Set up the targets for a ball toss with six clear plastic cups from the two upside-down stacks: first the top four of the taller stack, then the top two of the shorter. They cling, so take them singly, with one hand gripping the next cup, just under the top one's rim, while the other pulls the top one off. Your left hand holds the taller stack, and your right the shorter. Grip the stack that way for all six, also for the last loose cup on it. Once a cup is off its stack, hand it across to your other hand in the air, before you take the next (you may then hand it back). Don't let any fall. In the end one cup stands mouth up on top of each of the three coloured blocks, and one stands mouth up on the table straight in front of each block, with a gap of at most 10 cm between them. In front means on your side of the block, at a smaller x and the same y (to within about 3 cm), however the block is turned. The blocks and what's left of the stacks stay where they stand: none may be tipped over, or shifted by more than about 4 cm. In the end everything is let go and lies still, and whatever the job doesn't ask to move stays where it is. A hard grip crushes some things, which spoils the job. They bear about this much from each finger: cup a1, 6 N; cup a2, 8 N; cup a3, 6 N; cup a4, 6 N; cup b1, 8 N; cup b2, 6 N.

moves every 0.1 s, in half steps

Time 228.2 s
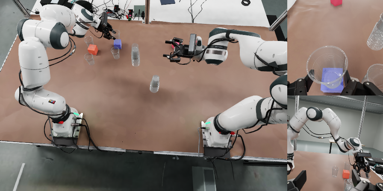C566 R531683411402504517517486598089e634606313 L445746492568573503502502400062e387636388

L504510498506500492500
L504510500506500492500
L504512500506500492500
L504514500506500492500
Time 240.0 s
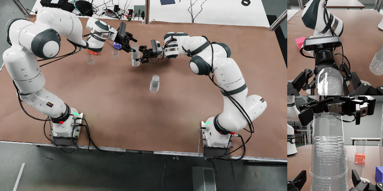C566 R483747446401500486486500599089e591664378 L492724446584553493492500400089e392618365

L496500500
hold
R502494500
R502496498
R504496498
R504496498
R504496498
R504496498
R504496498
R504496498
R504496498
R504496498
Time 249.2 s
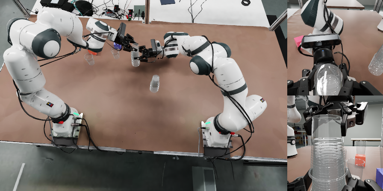C566 R482745445401499485485500599066e591663377 L492725446584553492492498400053e392619366

R502512502 L496496502
R504510502 L496494502
R504508502 L496492502
R502508502 L498490502
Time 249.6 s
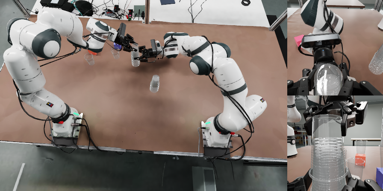C566 R482746445401500485485500599066e590664378 L492725446584554492492499400053e392619366

R502506502 L498490502
R502506502 L498490502
R502506502 L498490500
R502506502 L498490500
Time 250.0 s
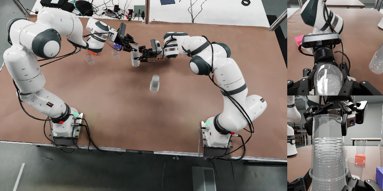C566 R483746446401500486486500599066e590664378 L492725446584554493492499400053e392619366

R502504502 L500490500
R502504502 L500490498
R502504500 L500490498
R502504500 L500492498
R502504500 L500494496
L500498496
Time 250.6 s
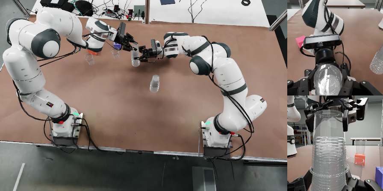C566 R483746446401500486486500599066e591664378 L492724446584554493492500400053e392618365

L500500494
L500502494
L500502494
L502500496
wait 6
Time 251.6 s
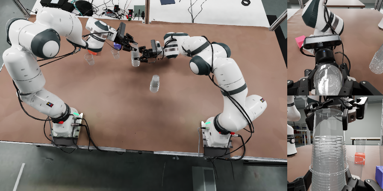C566 R483747445401500486486500599066e590664378 L492724446584554493492500400053e392618365

R500500502
R500504502
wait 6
R498504502
R498508502
R498508502
R500506502
R500506502
R500506502
R500506502
R500506502
R500506502
R498506500
R500506500
R500504500
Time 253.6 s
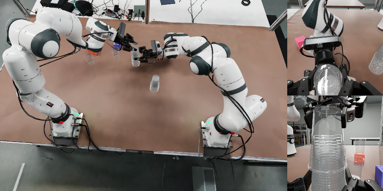C566 R483747446401500486486500599066e591664378 L492724446584553493492499400053e392618365

R500504500
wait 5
L498494496
R500500500 L496486492
L491480488
L487476483
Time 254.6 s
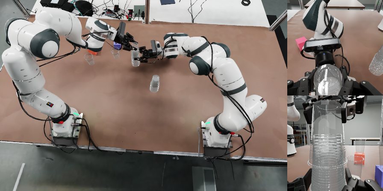C566 R483748446401500486486500599066e590665378 L492722446585553493492500400053e391618364

L483474477502500500500
L479476473
L481476475502500500500
L483476479504500500500
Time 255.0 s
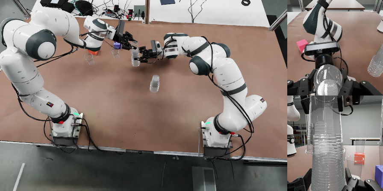C566 R483748446401500486486500599066e590665378 L491718444585553494492501400053e390615361

L487474483
L489472485504500500500
L491468488506500498500
L492466490506500498500
